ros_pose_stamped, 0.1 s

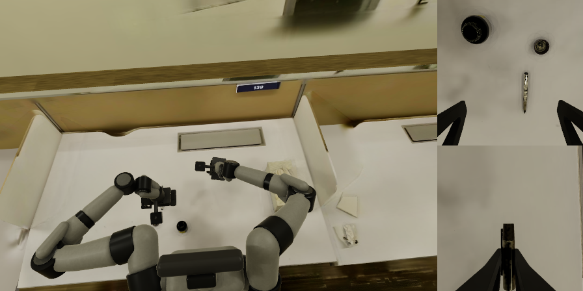R 482 -33 102, 32 30 -90, 95 -12 29, 13. L 303 189 177, -2 0 -100, -4 100 0, 89. Camera -88 -44 1180, 56 -2 -83, -6 -100 -2
right_pose: {position: {x: 0.4819, y: -0.0328, z: 0.1018}, orientation: {x: -0.715, y: -0.663, z: -0.224, w: 0.003}}
right_gripper: {position: 0.0126}
left_pose: {position: {x: 0.3033, y: 0.1886, z: 0.1766}, orientation: {x: 0.022, y: -1.000, z: -0.002, w: 0.009}}
left_gripper: {position: 0.0893}

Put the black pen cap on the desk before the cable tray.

right_pose: {position: {x: 0.5421, y: -0.0099, z: 0.0930}, orientation: {x: -0.765, y: -0.598, z: -0.240, w: 0.010}}
right_gripper: {position: 0.0000}
left_pose: {position: {x: 0.3023, y: 0.1864, z: 0.1766}, orientation: {x: 0.022, y: -1.000, z: -0.002, w: 0.009}}
